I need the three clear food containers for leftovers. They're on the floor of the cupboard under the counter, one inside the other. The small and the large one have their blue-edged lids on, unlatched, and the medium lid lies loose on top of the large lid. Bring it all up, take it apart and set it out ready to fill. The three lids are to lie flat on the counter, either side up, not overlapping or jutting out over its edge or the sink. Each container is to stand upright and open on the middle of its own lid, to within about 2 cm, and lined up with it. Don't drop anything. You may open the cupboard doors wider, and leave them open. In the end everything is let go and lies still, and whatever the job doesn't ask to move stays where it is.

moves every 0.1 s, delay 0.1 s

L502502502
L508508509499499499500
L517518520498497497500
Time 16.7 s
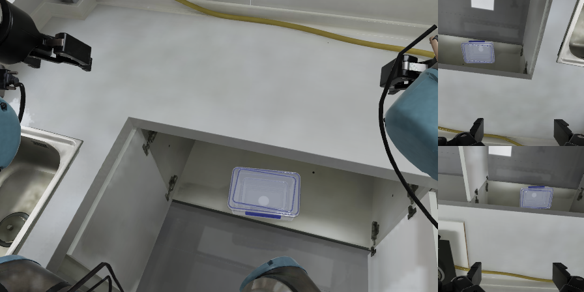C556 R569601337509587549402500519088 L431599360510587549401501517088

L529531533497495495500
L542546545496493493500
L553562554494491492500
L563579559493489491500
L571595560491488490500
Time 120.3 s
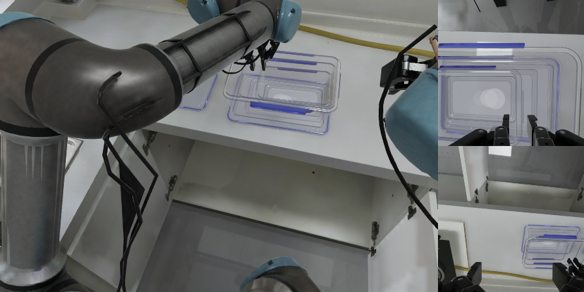C556 R569601337509587549402500519088 L517672427515599496404515522026

L502520499
L503520499
L503520499
L503519499
L502515499
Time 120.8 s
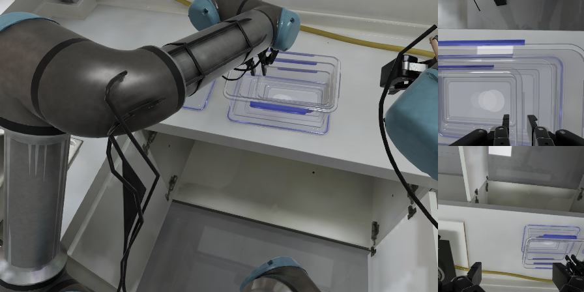C556 R569601337509587549402500519088 L517677427516599496404516523026

L502513499
L502512499
L502512499
L502511499
L502511499
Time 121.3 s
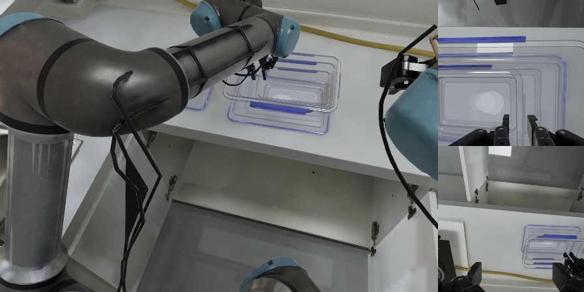C556 R569601337509587549402500519088 L518681427516599496404516523026

L502510499
L502509499
L502509499
L502508499
L501507499
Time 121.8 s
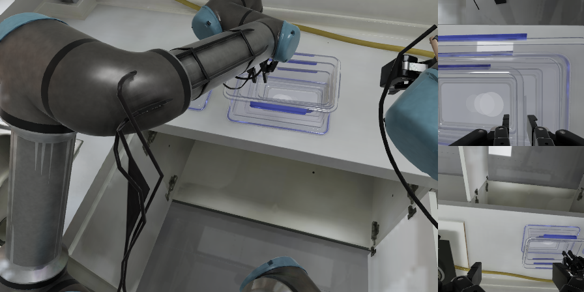C556 R569601337509587549402500519088 L518684427516599496404516523026

L501506499
L501506499
L501505499
L501505499
L501505499
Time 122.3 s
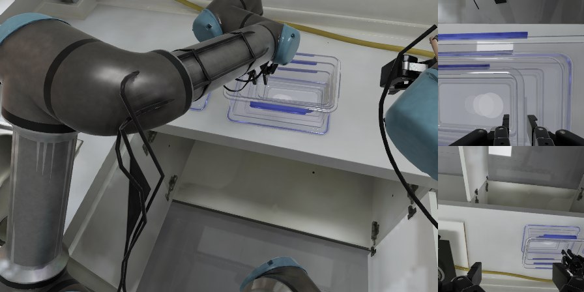C556 R569601337509587549402500519088 L519685427516599496404516523026

L501505499
L501505499
L501505500
L501505500
L501505500
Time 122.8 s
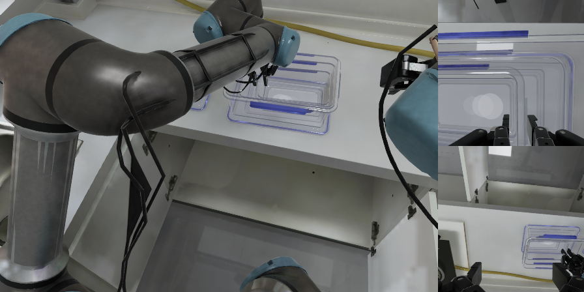C556 R569601337509587549402500519088 L519687427516599496404516523026

L501505499
L501504499
L501503499
L501502499
hold
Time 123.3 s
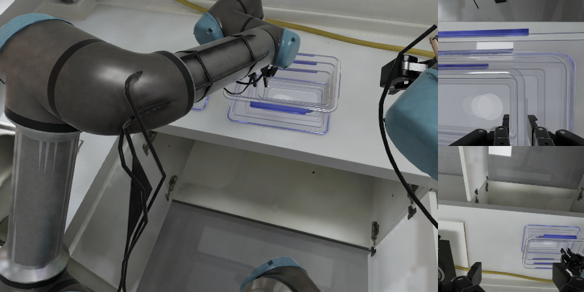C556 R569601337509587549402500519088 L519688427516599496404516523026

hold
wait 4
L500500501500501500474
L500500501500501500474
L500500501500501500474
hold
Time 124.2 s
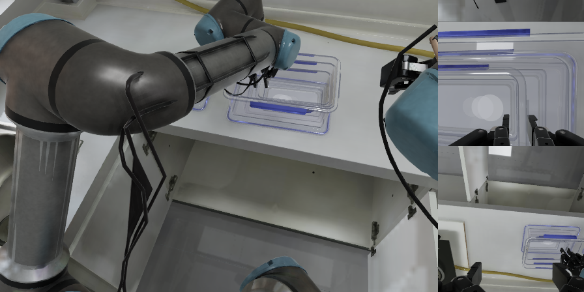C556 R569601337509587549402500519088 L519688426516599496404516523015

L500499500500500500485
hold
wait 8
L499479500
L499459500
L500440501
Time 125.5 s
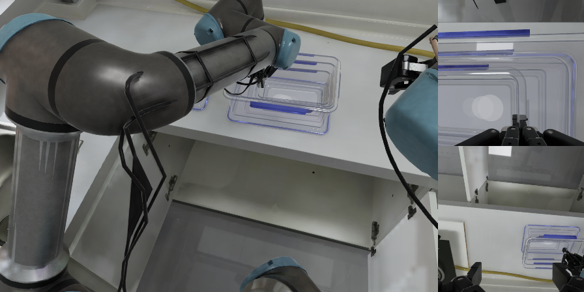C556 R569601337509587549402500519088 L519687426515599496404516523003

L500427501
L499421501
L498418501501499500497
L490418502501494500497
L482419503501489500497
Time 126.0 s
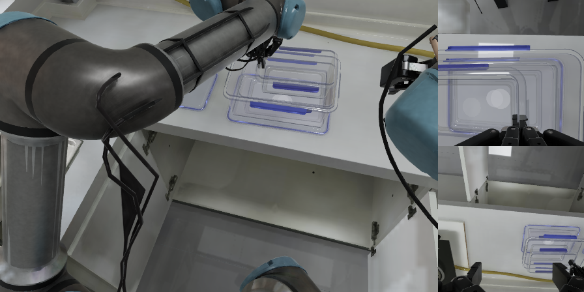C556 R569601337509587549402500519088 L519666426515599496404516523003

L472422504500483500497
L465424505500479500497
L471443504500483500497
L479461503500487500497
L488478502500493500497
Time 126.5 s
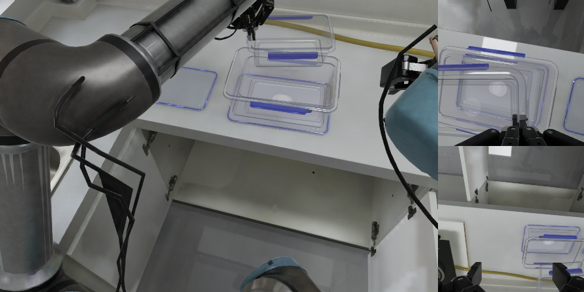C556 R569601337509587549402500519088 L511643427516599499401516506003

L494488501500496500497
L497494501
L499497501
L499498501
hold
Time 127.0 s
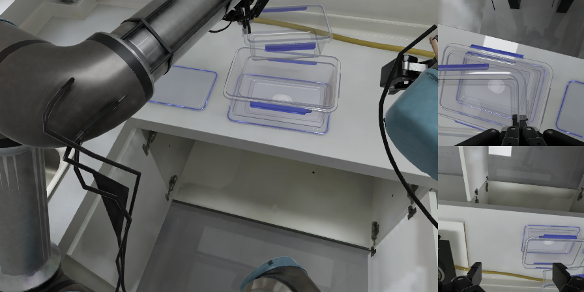C556 R569601337509587549402500519088 L510640427516599499401516503003

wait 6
L488506507500496500497
L453520526500484500497
L399540548500467500497
L405539545500469501497
L354558555500455501497
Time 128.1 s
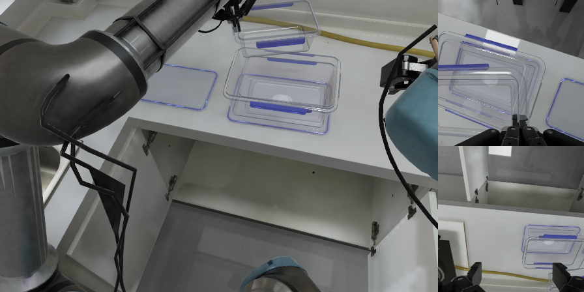C556 R569601337509587549402500519088 L496644435516599502402516488003

L383547541500464501497
L410536529500473500497
L367550529499461500497
L394541520499469500497
L334560519499452500497
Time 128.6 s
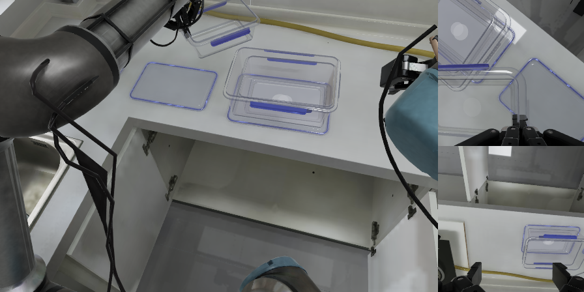C556 R569601337509587549402500519088 L465656446514599507411516457003

L366549511500461500497
L398538506500471500497
L365548496500461500497
L396538494500470500497
L357550483500459499497
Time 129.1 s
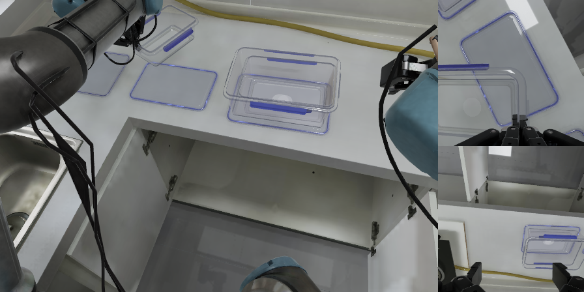C556 R569601337509587549402500519088 L423670451510599512437516424003

L389540483500468499497
L378543475500465499497
L397537474500470500497
L424528479500477500497
L451520485500485500497
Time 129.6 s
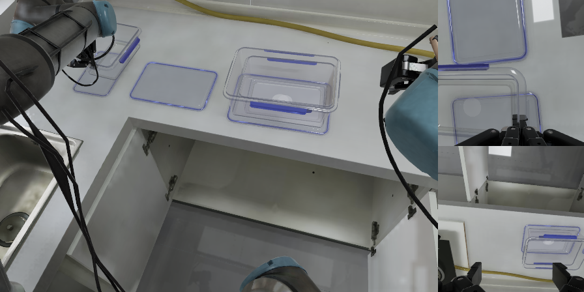C556 R569601337509587549402500519088 L388681445505599515467516407003

L473512491500492500497
L487508495500496500497
L494506497
L498505498
L499504499
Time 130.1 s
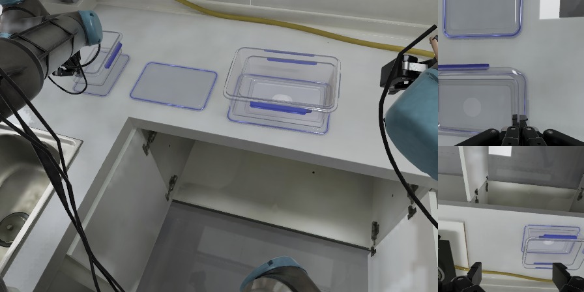C556 R569601337509587549402500519088 L381684443504599516474517405003

L500504499
L500503500
L500503500
L500502500
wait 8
L500501500
L500503500
L500504499
L500505499
L500505499
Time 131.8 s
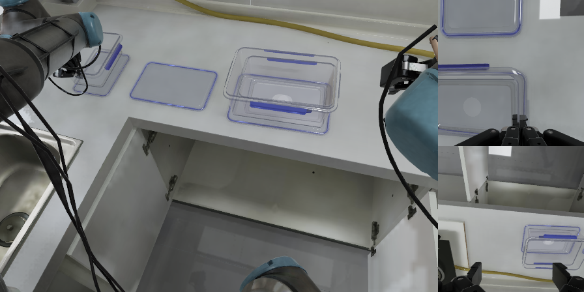C556 R569601337509587549402500519088 L381685443504599516474516405003

L500506499
L500506499
L499506499
L499505499
L499505499
